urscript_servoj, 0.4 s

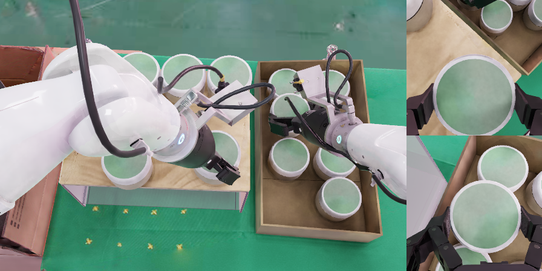R joints 90 -65 -82 53 -112 -38 99, 665 -146 100, 57 22 -79, 36 -93 -1, 82. L joints -120 75 93 -72 89 69 -98, 508 13 238, 24 -27 -93, -74 -67 0, 83. Camera 235 28 969, 39 1 -92, 4 -100 0
servoj([1.5778, -1.1278, -1.4301, 0.9208, -1.9549, -0.6661, 1.7344]) # right
rq_move(38) # right
servoj([-2.0958, 1.3163, 1.6272, -1.2548, 1.5451, 1.1973, -1.7190]) # left
rq_move(35) # left

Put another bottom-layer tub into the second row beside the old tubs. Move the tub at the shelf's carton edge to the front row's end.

servoj([1.7100, -1.0353, -1.4177, 1.0671, -1.8406, -0.8242, 1.6420]) # right
rq_move(70) # right
servoj([-2.1382, 1.2679, 1.6057, -1.2669, 1.5052, 1.2348, -1.6902]) # left
rq_move(70) # left
